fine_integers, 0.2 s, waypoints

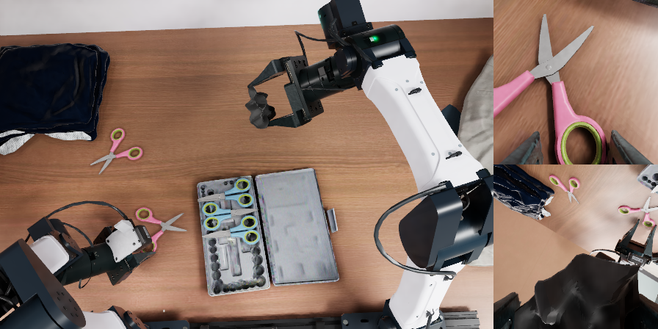R 384 -9 262, -1 81 -59, -85 -32 -42, 68. L 188 247 14, 32 -62 -71, -88 -48 2, 42. Camera 29 33 896, 36 -1 -93, -4 -100 0
38381,-905,26212,-19796,10960,5628,6779,18785,24730,1412,22316,-13030,8968,4170

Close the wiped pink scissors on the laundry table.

38253,-922,26535,-19800,10833,5526,2770,19714,25421,2631,22586,-13794,9639,4207
